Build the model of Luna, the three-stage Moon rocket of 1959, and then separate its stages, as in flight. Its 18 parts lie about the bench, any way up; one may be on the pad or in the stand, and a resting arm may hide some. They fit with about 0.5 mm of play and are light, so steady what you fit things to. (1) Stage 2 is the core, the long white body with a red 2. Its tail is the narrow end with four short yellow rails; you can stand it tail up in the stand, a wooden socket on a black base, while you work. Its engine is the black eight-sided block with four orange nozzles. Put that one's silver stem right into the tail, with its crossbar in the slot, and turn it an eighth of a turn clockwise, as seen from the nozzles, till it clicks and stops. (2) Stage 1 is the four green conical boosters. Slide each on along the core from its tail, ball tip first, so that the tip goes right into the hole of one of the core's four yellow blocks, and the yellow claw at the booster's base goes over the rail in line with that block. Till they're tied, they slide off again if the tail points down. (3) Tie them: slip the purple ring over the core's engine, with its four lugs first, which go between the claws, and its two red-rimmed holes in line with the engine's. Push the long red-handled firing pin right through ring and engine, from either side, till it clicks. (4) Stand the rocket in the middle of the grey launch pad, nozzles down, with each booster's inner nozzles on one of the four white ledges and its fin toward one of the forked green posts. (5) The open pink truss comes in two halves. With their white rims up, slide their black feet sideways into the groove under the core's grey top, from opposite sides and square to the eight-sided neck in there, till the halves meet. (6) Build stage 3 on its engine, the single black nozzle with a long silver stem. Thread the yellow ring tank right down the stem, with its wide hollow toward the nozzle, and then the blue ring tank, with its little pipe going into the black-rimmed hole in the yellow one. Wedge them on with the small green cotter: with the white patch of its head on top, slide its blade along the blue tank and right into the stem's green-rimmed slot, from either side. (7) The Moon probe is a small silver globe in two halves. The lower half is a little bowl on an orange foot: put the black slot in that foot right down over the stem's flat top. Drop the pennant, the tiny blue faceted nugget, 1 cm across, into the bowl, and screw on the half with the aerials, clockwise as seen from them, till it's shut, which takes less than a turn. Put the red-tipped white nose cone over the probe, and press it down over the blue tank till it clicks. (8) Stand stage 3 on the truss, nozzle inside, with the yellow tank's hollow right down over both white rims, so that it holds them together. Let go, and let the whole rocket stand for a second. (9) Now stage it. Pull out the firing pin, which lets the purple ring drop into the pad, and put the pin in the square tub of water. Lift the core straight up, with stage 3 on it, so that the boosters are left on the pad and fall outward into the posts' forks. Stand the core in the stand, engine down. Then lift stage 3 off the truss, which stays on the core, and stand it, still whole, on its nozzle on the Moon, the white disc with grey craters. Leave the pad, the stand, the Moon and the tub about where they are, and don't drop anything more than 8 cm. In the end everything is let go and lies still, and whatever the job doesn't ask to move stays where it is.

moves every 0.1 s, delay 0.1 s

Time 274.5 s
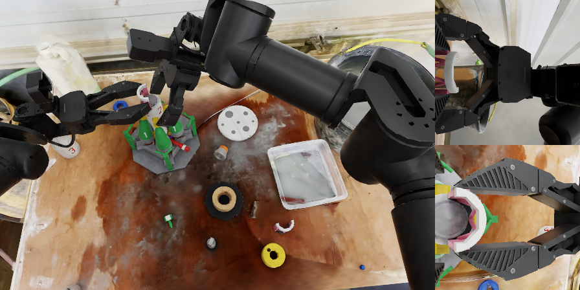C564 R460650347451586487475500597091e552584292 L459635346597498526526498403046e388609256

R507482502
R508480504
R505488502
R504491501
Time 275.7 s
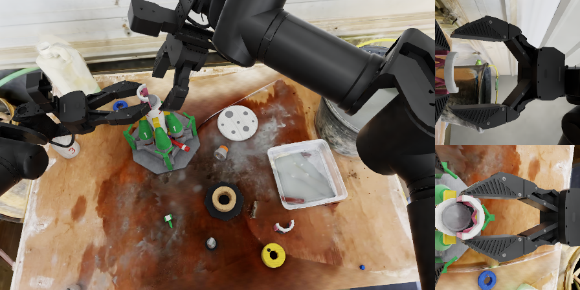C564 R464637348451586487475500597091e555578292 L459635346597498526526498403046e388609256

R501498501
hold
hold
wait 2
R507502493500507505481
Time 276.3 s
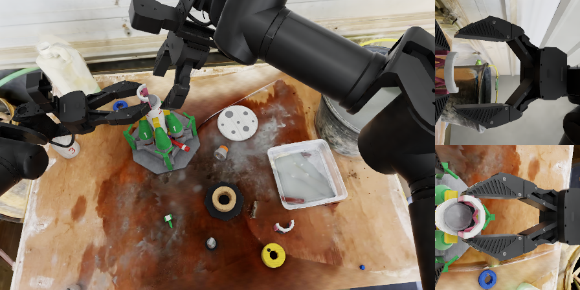C564 R464636349451586487475500597091e557578292 L459635346597498526526498403046e388609256

R513503486501514510481
R521506479500515511485
R522507476500515510494
R523509474500516510500
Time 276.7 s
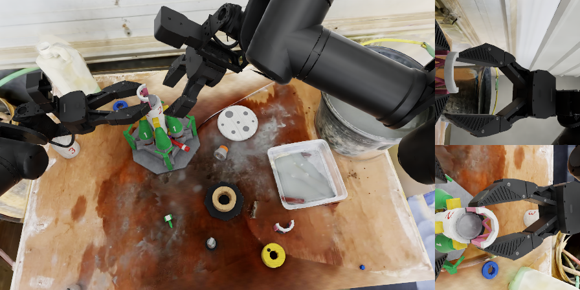C564 R470637344439579499494497600073e574584290 L459635346597498526526498403046e388609256

R524511473500515510500
R525513472499515509500
R525513472499515509500
R516509481500510506500
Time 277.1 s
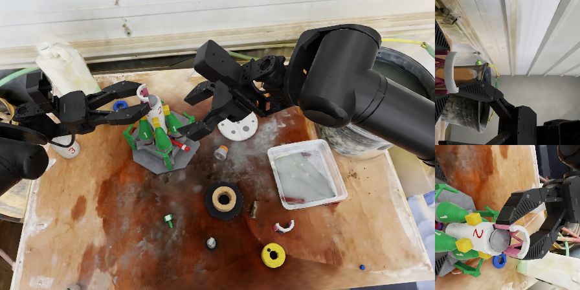C564 R479640335430570515518497598073e594596281 L459635346597498526526498403046e388609256

R517511481500510505500
R520510478500513506500
R520513480499510504500
R519512479500509504500
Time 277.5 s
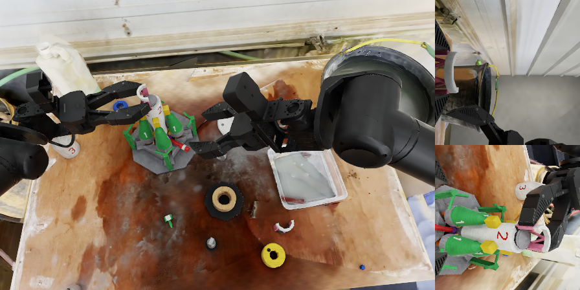C564 R487643328428564527535499594073e606603270 L459635346597498526526498403046e388609256

R522512477501513506500
R520514477499511504500
R520516475499510503500
R523513476501512505500
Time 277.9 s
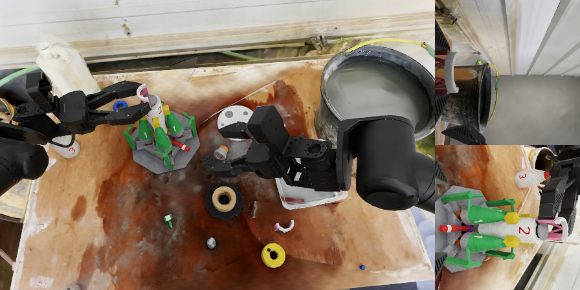C564 R495646321429558540550501587073e616604257 L459635346597498526526498403046e388609256

R522516475499511504500
R522518474499511503500
R523516474500512503500
R522519473499511503500
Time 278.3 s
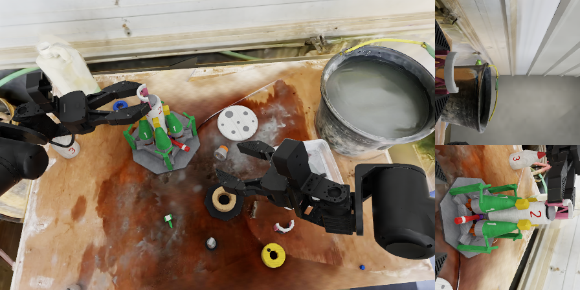C564 R504650314433552554564503577073e624601245 L459635346597498526526498403046e388609256

R522518473500511503500
R524519471500512503500
R522519471499512502500
R522520471499512502500
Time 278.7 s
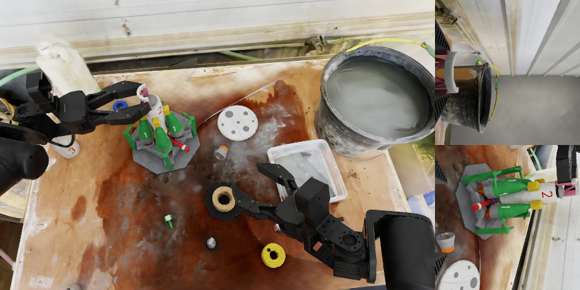C564 R514655305442547566577505564073e629598236 L459635346597498526526498403046e388609256

R522519471501511503500
R523521471500511503500
R525522472500512502500
R525521472501512501500
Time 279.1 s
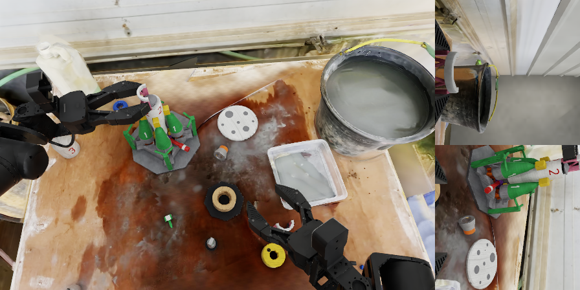C564 R524660296452542577586506550073e629599230 L459635346597498526526498403046e388609256

R523522472501512501500
R523522473502512501500
R521521474503510501500
R518519477503509501500
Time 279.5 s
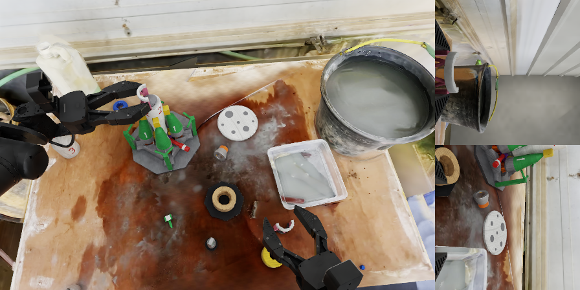C564 R534666288466536587594506534073e628605226 L459635346597498526526498403046e388609256

R514515482502507500500
R510513486502505499500
R509511490503504499500
R508511491503504499500
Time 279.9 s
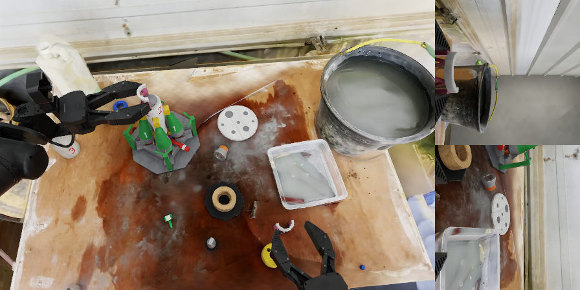C564 R540671282474532591597505525073e626611222 L459635346597498526526498403046e388609256

R506509492503503498500e495510489
R504507493502502499500e496508489
R505507494501503499500
R505506495502503499500
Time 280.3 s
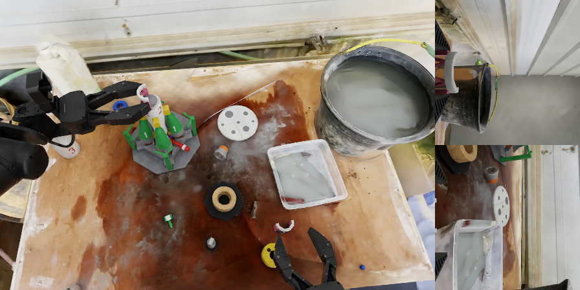C564 R543674279479528594598502521073e625615219 L459635346597498526526498403046e388609256

R504505496
R505505496501502499500
R503503497
R500502498
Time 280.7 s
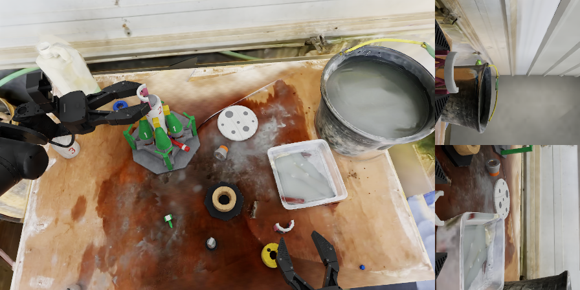C564 R545676278482526595598501519073e623617218 L459635346597498526526498403046e388609256

hold
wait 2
R494505505500499500500
R489508511501498500500
R489507513
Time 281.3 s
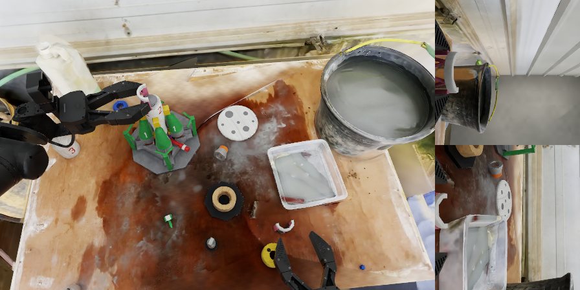C564 R543678279481526595598500519073e623619218 L459635346597498526526498403046e388609256

R494504509
R497504507
R498506507
R499506507
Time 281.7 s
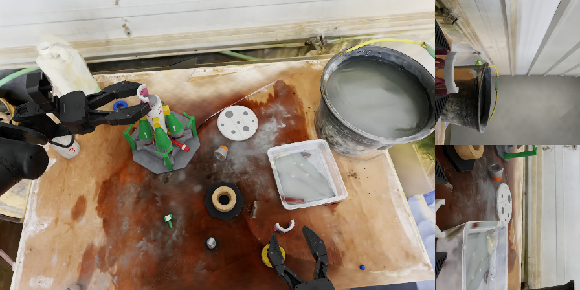C564 R541680282481526595598500520073e621622218 L459635346597498526526498403046e388609256

R499505507
R499504507
R498504506
R499503504
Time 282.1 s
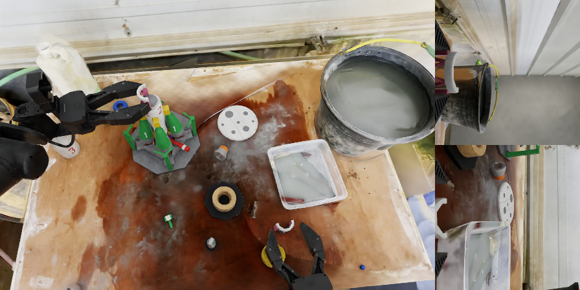C564 R540682284481526595598500520073e620623219 L459635346597498526526498403046e388609256

R500502503e500500496
R500502503e500500496
R500502501499499500460
R500501500499499500460
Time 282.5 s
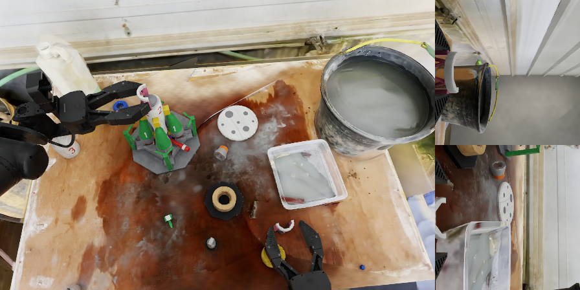C564 R540683286480525595598500520069e619624218 L459635346597498526526498403046e388609256

R501500500500500500460
R500500500500500500460
R500500500500500500460
R500500500500500500460
